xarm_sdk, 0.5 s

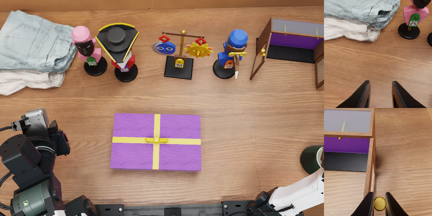R 418 -544 174, 75 -8 -66, -11 -99 0, 12. L 234 321 205, 81 15 -57, 19 -98 1, 22. Camera 34 33 899, 33 -1 -94, -2 -100 0
right.set_servo_cartesian([418.3, -543.8, 173.8, -179.9, -48.6, -6.6])
right.set_gripper_position(112)
left.set_servo_cartesian([234.0, 320.8, 204.9, 179.2, -55.2, 11.6])
left.set_gripper_position(205)

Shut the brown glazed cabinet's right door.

right.set_servo_cartesian([440.2, -480.4, 173.3, -179.0, -48.2, -12.4])
right.set_gripper_position(70)
left.set_servo_cartesian([234.0, 320.8, 204.9, 179.3, -55.2, 11.6])
left.set_gripper_position(203)
